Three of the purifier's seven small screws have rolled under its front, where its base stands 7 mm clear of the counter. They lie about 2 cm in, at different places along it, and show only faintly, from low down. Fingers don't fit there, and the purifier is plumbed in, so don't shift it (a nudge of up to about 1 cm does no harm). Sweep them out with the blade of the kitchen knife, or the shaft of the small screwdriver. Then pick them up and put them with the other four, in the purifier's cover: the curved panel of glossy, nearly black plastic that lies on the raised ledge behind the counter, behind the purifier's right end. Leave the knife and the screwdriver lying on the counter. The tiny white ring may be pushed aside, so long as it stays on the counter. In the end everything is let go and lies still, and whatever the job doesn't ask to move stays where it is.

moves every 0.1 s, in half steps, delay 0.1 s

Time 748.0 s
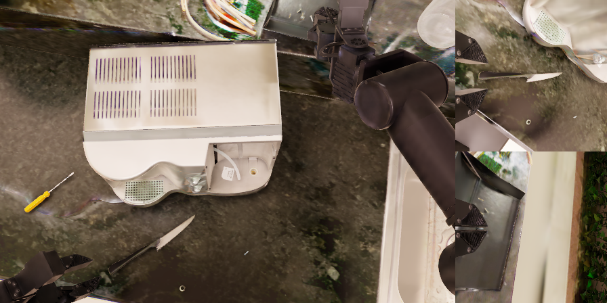C573 R553721392498561579600500502003e582663263 L435759264546584528553500415034e373652186

R497564525
R502542518
R502528510
R503512505
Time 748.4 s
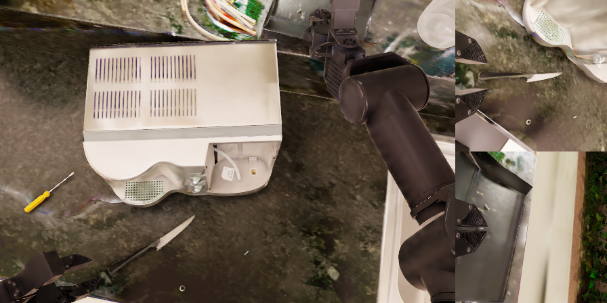C573 R552730396498562579600501502003e573666265 L435759264546584528553500415034e373652186

R500506502
hold
hold
hold
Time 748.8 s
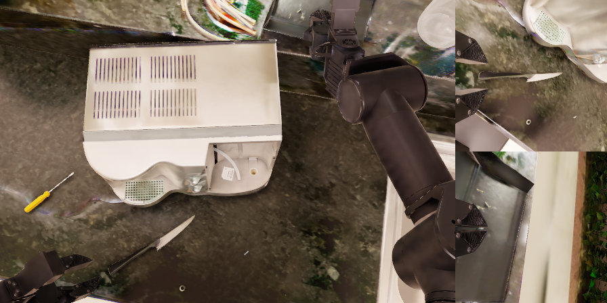C573 R552731396498562579600501501003e571666266 L435759264546584528553500415034e373652186

hold
R500500500502500500521
R500500500502500500521
R502504498500500500517
R502502500500500500506
hold
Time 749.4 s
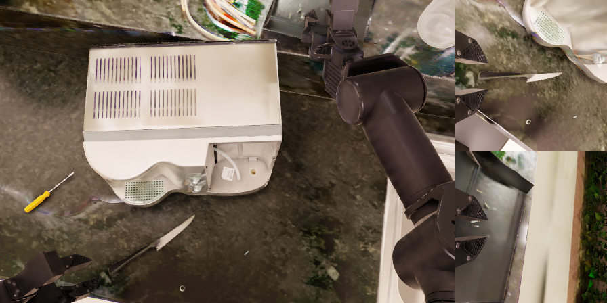C573 R552731397498561579600501501022e572666266 L435759264546584528553500415034e373652186

hold
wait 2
R501488494
R501476487
R502450473
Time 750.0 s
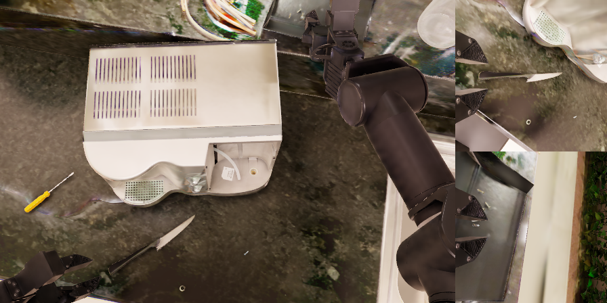C573 R553729395499561579600500501022e576666264 L435759264546584528553500415034e373652186

R500426463498502500500
R499416437498502502500
R496418413497502503500
R495460389493504504500
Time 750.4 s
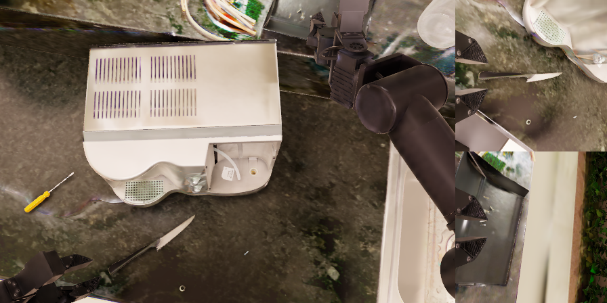C573 R554715382501564577600500498022e590665258 L435759264546584528553500415034e373652186

R488494378489506504500
R485520370487506505500e550550438
R487520374487506507500e542552436
R481528371486508509500
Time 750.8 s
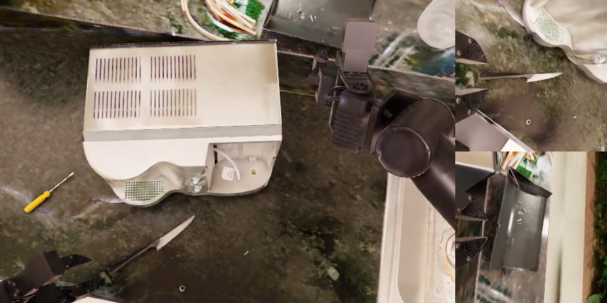C573 R552716356504570571600503492022e603670246 L435759264546584528553500415034e373652186

R480532376485510507500
R468540378481510508500
R466546380479512509500
R457554386479514509500
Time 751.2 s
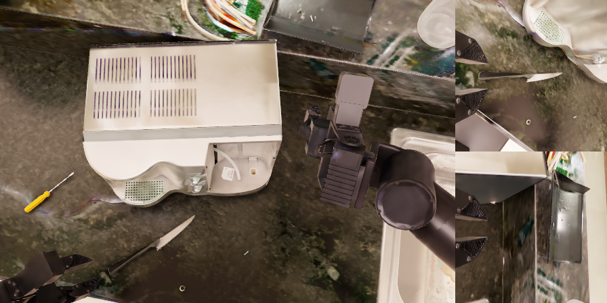C573 R548722334506578563598506483022e607677238 L435759264546584528553500415034e373652186

R452560392477514509500
R442568394475514509500
R439572398475514509500
R437576397474514512500
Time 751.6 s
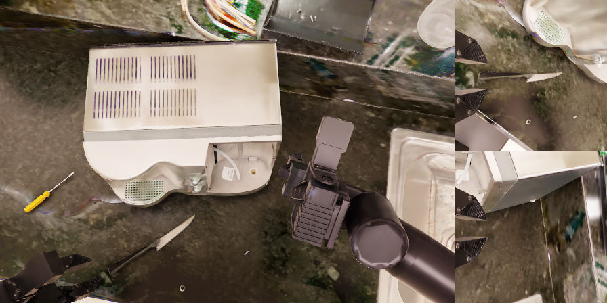C573 R538736310508588547595508469022e604685233 L435759264546584528553500415034e373652186

R439574398473514510500
R442576402473514508500e489482535
R444572412475514507500
R447584423473516508500
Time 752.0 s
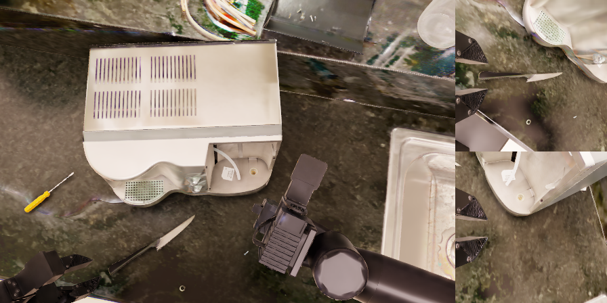C573 R527751291506596529589508456022e600688235 L435759264546584528553500415034e373652186

R448598431469518509500e456536505
R458600446471518510500e459530507
R466592464475516507500
R476576474480514504500
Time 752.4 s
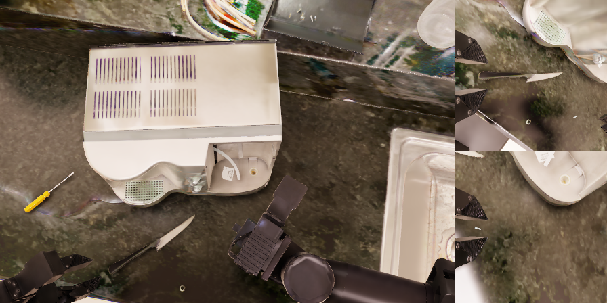C573 R518771280502600509582503444022e593693236 L435759264546584528553500415034e373652186

R477560480485512505500
R485540487489508504500e484502512
R491524494492504502500e492492518
R499508504
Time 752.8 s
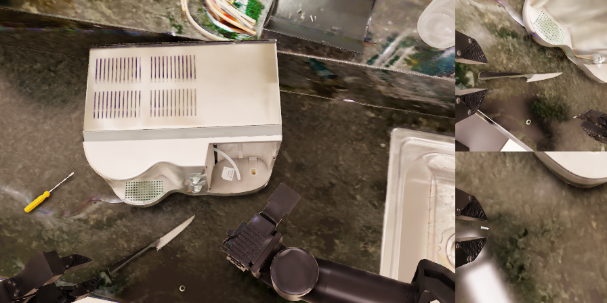C573 R515780276500600500579500439022e588696237 L435759264546584528553500415034e373652186

R499500504
hold
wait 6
R500506500
R500510498
